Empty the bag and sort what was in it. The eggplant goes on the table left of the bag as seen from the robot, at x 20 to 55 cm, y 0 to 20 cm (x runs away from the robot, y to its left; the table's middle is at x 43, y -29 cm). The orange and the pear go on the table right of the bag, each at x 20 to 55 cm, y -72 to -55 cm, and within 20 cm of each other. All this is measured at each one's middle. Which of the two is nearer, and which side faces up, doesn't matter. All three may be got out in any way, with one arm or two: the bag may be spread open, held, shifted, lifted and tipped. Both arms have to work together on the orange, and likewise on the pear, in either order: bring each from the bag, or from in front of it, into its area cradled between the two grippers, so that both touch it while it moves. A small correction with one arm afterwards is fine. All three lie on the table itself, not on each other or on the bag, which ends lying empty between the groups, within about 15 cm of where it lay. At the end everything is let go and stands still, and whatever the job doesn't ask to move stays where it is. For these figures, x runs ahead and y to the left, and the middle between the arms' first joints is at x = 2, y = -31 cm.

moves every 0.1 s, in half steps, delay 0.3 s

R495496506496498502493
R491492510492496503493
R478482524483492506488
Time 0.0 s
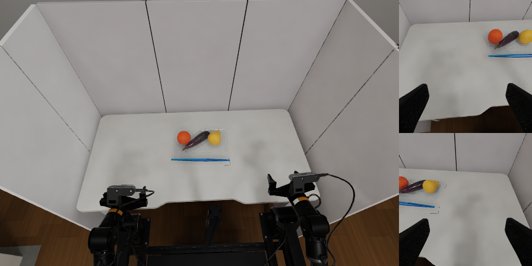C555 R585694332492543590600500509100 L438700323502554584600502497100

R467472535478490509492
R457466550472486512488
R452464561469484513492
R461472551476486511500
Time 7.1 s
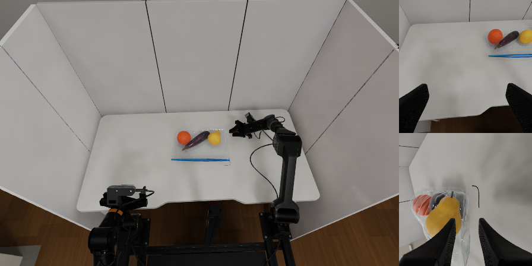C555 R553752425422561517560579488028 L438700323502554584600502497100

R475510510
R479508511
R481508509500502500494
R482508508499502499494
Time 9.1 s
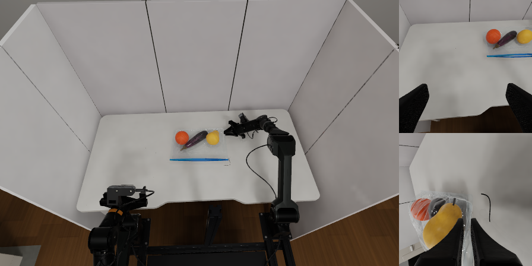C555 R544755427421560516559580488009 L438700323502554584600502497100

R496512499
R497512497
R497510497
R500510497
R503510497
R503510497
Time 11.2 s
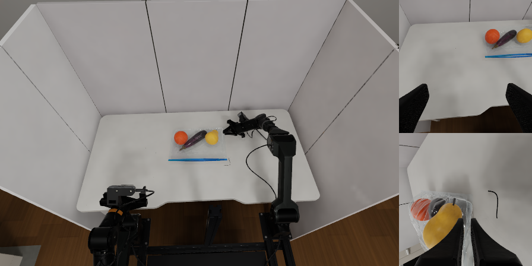C555 R543750426426564519564577491009 L438700323502554584600502497100

R495384493519498485492
R497378489523496481492
R497378486523496478492
R496382483525498476492
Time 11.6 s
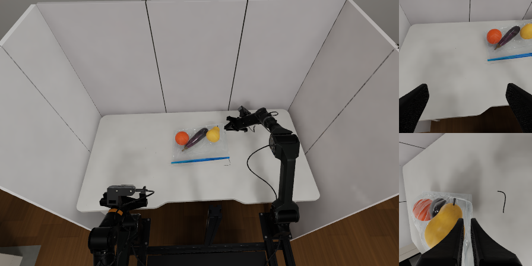C555 R543737425433570524572569500009 L438700323502554584600502497100

R495388479523498475493
R493398478523500478493
R491404478522502479493
R489412476522502482493
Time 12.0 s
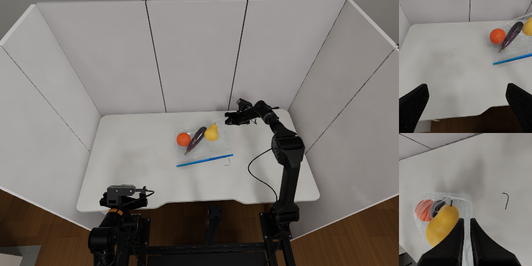C555 R542722422443576531582556513008 L438700323502554584600502497100

R488414478522504482493
R488416478521504484493
R488416478522504485493
R492424479521504486493
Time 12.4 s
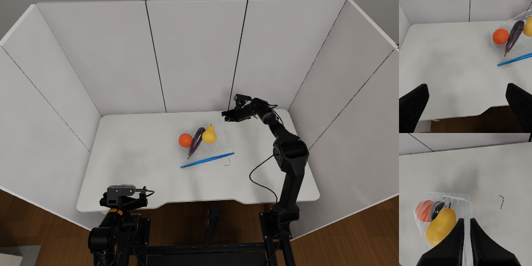C555 R540712419453580537588543520008 L438700323502554584600502497100

R495430482519504491493
R501444487515504495493
R504454490513504501493
R510472495510502509493
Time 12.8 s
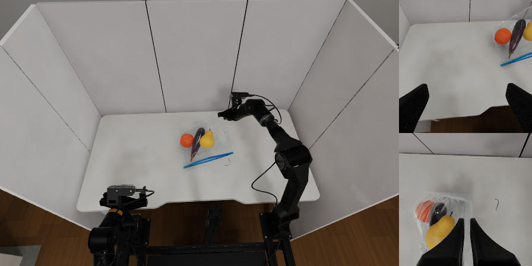C555 R538703415462580545592530525007 L438700323502554584600502497100

R513484498508500515493
R517500502509496522493
R523510505511492529493
R526518507511490535493
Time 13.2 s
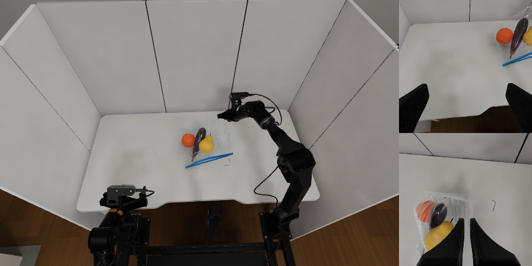C555 R538701412463579549592526527007 L438700323502555584600502497100

R524520509513488539493
R522512509516486539493
R519510506518486536493
R513504504518484533493
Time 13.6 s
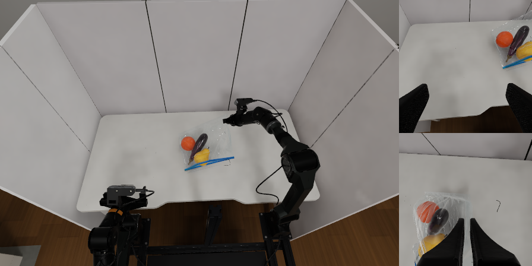C555 R543710412448571548585539535007 L438700323502555584600502497100

R507498498520484532493
R501488496520484529494
R498480493518484528494
R495474493518486522494
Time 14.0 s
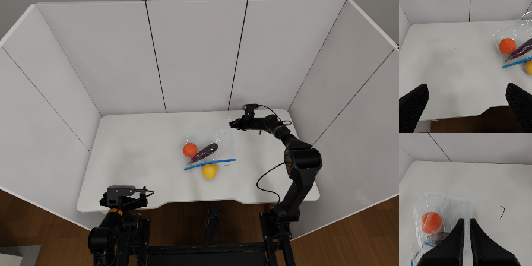C555 R547715412435558549576547545007 L438700323502555584600502497100

R494470492518488519494
R493466490516490515494
R493464490515492514494
R493462490515492511494
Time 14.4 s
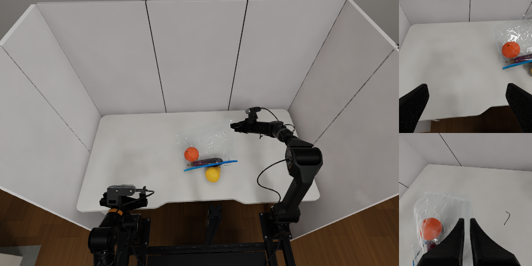C555 R548716411428549549569549553007 L438700323502555584600502497100

R493460490516492509494
R493456490517492508494
R495456490519492509494
R495456490519494509494
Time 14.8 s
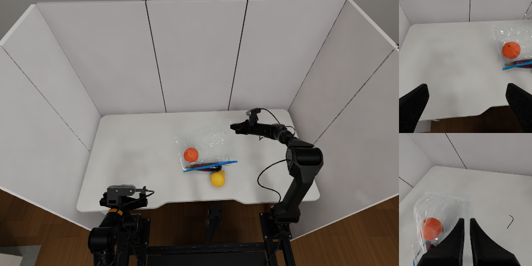C555 R547715409425544549566548558007 L438700323502555584600502497100

R495454493519494509494
R496454496517494508494
R496452499514494508494
R496450504512496508494
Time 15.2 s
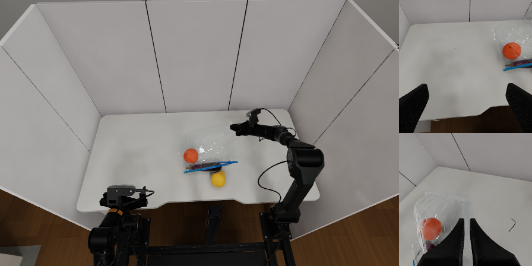C555 R546714407423541549564544563007 L438700323502555584600502497100

R496446510510498509494
R495446517509498511494
R492444523507498510494
R490452532505498513494
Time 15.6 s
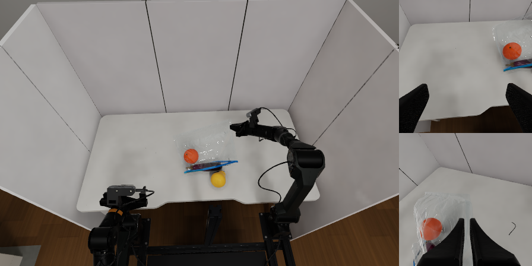C555 R546712407422539549563541566007 L438700323502555584600502497100

R487464537501498514494
R488474543499498516494
R485478546499498516494
R484478547499496516494
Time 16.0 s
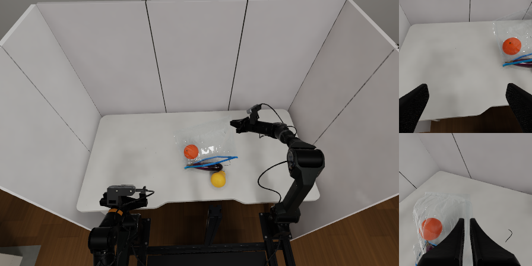C555 R546709411422537551563540567007 L438700323502555584600502497100

R481478547499496518494
R481478547498496520494
R481480547498496520494
R481482547497498521494
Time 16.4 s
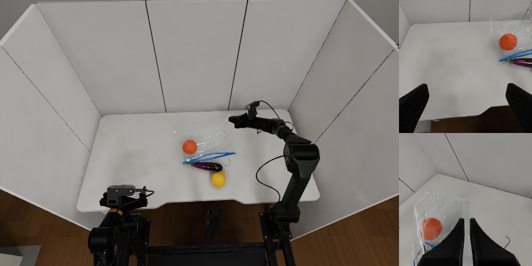C555 R545711420422536551562543565007 L438700323502555584600502497100

R482482549495498523494
R484476535497498519494
R486476530497498519494
R484474529499496518494
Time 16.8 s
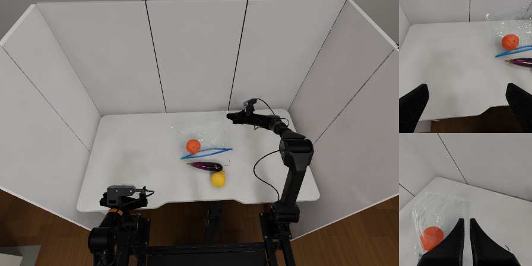C555 R543715428420534550560548564007 L438700323502555584600502497100

R484476529499496518494
R488474519499496516494
R491472516501496514494
R491468516501496514494
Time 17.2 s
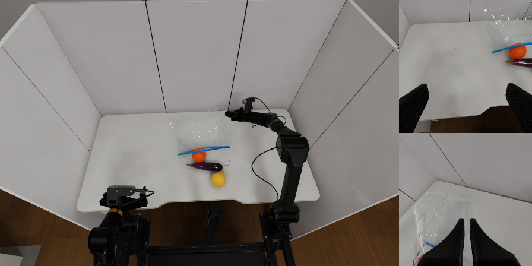C555 R542717432419533549559552562007 L438700323502555584600502497100

R488470516501496514494
R489472515501496514494
R491472510502496513494
R491472510502496513494
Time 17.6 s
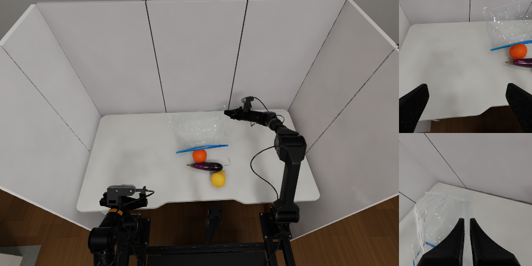C555 R542718435419531549558555561007 L438700323502555584600502497100

R491470510502496513494
R490468507502496513494
R492466503503496511494
R493464502503496511494
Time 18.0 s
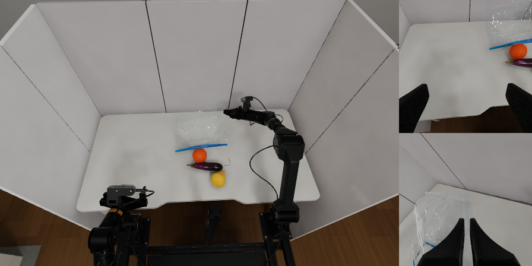C555 R541719437418531549557556560007 L438700323502555584600502497100

R494464500503496511494
R494464500503496511494
R493464499503496511494
R494464500505496510494
R494466500505496510494
R494466500503496511494
R494464500503496511494
R494464500505496510494
R494464500505496510494
R494464500505496510494
R496466507500500508494 L502496504499504501495
R498468514496502504494 L505492510496508504495
R501478531486510498494 L511482521492516509493
R508492545477516490494 L514468532492522512495
